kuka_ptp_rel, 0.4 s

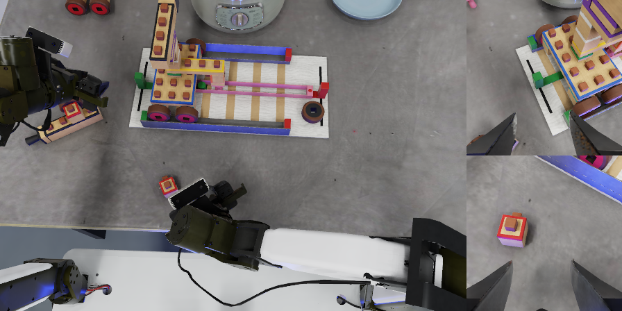R joints 76 93 53 -12 31 33, 180 59 76, 59 39 -71, 56 -83 1, 49. L joints -1 76 65 -37 15 18, 368 253 194, 62 -28 -73, -41 -91 0, 44. Camera -2 -28 795, 35 2 -94, 3 -100 -1

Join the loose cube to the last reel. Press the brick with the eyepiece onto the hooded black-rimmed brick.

R: PTP_REL {A1 2.95, A2 7.27, A3 7.55, A4 -4.15, A5 3.54, A6 7.32}
R: GRIP(49.1)
L: PTP_REL {A1 11.33, A2 2.57, A3 -2.15, A4 -1.99, A5 11.83, A6 15.73}
L: GRIP(49.1)
